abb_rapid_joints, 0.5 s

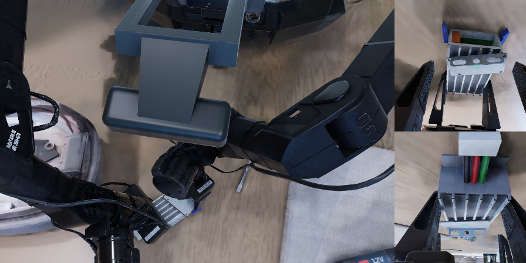R joints 31 119 -106 19 -10 57, 292 -78 25, -28 27 -92, -69 -72 0, 57. L joints -50 131 -85 -30 43 -156, 238 -29 54, 13 -10 -99, 62 79 1, 78. Camera 518 42 758, -51 -8 -86, -16 99 0
T_ROB_R: MoveAbsJ [31.3,119.3,-106.3,18.6,-10.4,57.0], vmax, fine, tool0;
T_ROB_R: g_MoveTo 56.9;
T_ROB_L: MoveAbsJ [-49.9,131.0,-85.1,-30.3,42.9,-155.6], vmax, fine, tool0;
T_ROB_L: g_MoveTo 77.5;

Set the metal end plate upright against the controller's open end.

T_ROB_R: MoveAbsJ [32.0,119.9,-106.1,18.7,-10.1,56.7], vmax, fine, tool0;
T_ROB_R: g_MoveTo 16.3;
T_ROB_L: MoveAbsJ [-48.7,132.0,-69.6,-60.6,37.8,-152.6], vmax, fine, tool0;
T_ROB_L: g_MoveTo 77.7;
